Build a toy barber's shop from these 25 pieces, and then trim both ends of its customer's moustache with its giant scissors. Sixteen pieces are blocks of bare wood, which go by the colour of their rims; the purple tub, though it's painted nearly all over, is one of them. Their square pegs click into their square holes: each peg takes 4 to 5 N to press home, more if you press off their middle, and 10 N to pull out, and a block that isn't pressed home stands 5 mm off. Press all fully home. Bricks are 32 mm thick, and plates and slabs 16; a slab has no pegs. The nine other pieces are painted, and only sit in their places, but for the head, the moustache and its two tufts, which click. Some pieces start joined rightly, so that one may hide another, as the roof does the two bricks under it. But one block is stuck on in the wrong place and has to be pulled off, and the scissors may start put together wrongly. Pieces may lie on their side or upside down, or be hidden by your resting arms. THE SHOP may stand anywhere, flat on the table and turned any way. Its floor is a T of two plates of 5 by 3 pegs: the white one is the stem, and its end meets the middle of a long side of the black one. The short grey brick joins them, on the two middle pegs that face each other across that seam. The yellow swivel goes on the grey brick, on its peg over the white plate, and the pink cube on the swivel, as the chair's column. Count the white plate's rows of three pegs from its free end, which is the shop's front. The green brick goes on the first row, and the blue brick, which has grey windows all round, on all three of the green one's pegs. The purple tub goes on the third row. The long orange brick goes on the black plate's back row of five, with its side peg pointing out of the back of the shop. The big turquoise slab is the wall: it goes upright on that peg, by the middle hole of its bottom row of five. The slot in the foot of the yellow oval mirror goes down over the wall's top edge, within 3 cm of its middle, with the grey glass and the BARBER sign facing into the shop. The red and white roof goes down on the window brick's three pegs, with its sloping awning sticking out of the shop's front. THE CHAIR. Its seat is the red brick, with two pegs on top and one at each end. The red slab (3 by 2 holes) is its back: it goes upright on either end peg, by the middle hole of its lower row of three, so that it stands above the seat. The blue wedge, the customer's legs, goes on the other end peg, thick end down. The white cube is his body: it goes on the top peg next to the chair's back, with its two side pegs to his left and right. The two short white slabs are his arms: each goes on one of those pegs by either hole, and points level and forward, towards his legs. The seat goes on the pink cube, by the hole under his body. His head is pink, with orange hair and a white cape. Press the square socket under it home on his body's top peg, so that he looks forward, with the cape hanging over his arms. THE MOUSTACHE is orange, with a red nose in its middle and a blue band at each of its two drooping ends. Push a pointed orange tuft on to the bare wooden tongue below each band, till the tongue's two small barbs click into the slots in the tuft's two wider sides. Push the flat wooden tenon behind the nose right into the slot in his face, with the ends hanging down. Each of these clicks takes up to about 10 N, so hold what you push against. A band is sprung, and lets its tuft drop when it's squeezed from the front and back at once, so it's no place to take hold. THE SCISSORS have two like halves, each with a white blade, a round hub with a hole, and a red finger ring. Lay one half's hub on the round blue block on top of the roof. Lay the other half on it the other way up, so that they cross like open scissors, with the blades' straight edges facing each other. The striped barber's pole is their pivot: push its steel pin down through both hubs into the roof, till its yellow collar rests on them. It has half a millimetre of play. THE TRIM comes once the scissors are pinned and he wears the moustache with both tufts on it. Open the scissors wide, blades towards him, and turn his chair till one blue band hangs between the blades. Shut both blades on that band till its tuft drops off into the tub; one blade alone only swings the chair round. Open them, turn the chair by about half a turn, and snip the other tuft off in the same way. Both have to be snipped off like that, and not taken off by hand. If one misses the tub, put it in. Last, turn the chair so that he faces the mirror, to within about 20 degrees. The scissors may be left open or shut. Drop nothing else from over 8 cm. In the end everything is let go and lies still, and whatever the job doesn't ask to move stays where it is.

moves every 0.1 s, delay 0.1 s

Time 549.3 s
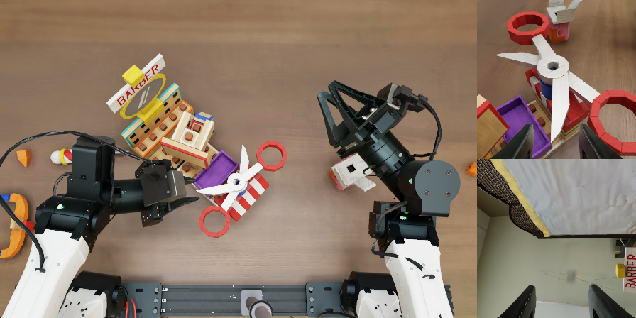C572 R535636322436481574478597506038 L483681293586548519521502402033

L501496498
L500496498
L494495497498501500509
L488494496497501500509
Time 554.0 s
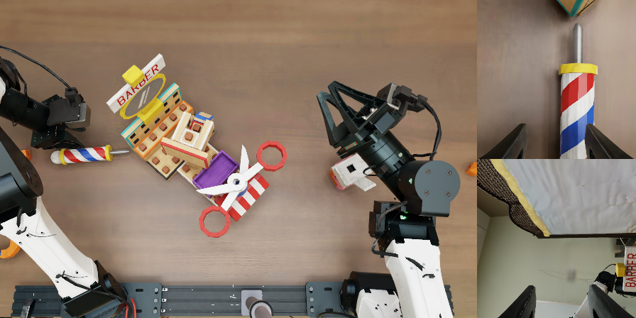C572 R535636322435481574478597506038 L417710329549587492510485402041

L508502485490501498500
L508502484490501498500
L508502484490501498500
L509506486491501500500
L510510487492501501500
L516514483490501500500
L519514480488501499500
L517510480488500499500
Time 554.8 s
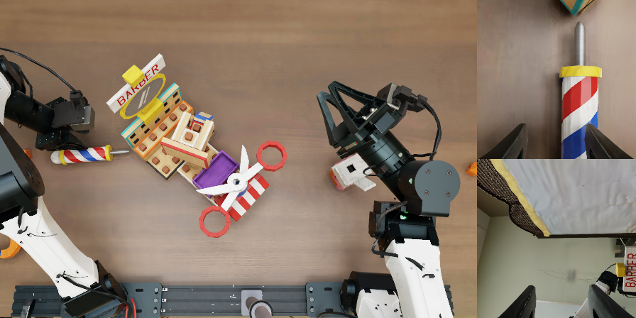C572 R535636322435481574478597506038 L419713329549587491509485402041

L515509483490500499500
L513509484491500499500
L513509484491500499500
L514511484492500498500
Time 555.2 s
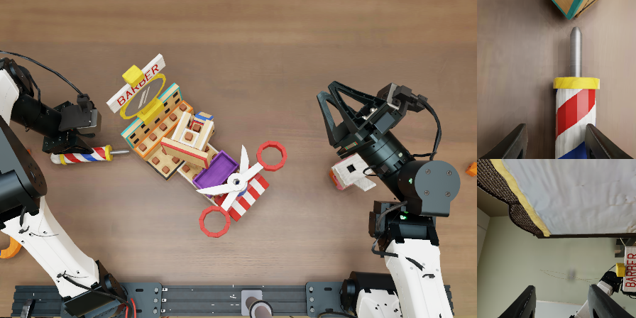C572 R535636322435481574478597506038 L421715328549587489509483402041

L515512485492501498500
L515515487492501498500
L515517490494501498500
L515518492495501498500
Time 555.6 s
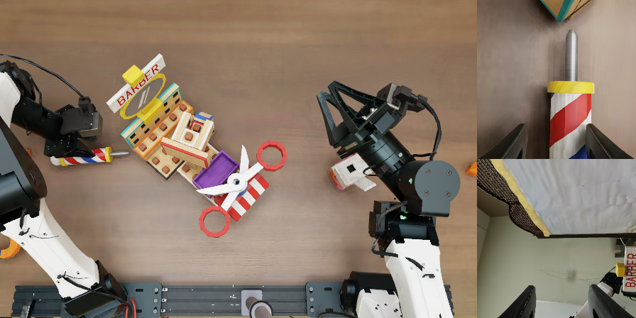C572 R535636322435481574478597506038 L422715326549586488510481402041

L515517492495502498500
L513515496496502499500
L509512500497501499500
L508510498497501499500
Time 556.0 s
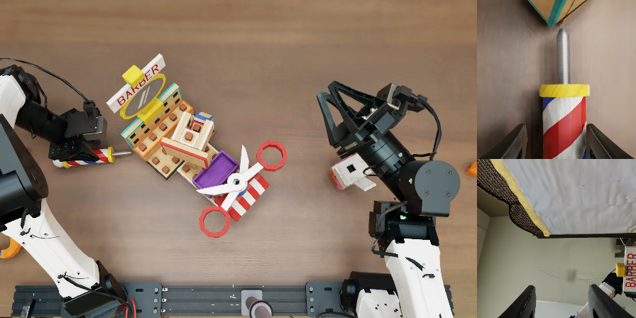C572 R535636322435481574478597506038 L424717324550586486509479403042

L508510498497501499500
L508510498497501499500
L508511498497501499500
L508511498497501499500
L508510498497501499500
L508510498497501499500
L508510498497501499500
L508511498497501499500
L508511498497501499500
L507510498497501499500
L507510497496501499500
L507510497496500499500
L507505492494500498500
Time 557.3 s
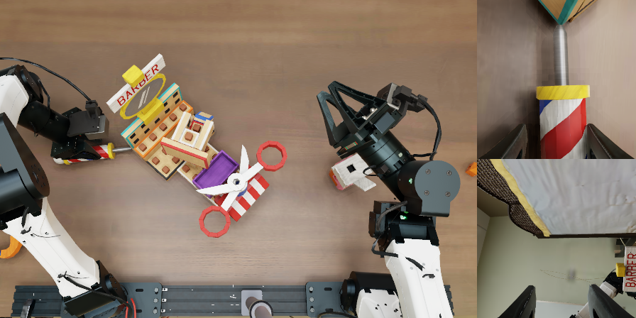C572 R535636322435481574478597506038 L424719326549586488509481402042

L506500489494499498500
L506499488493499498500
L507499488493499498500
L507498488493500498500
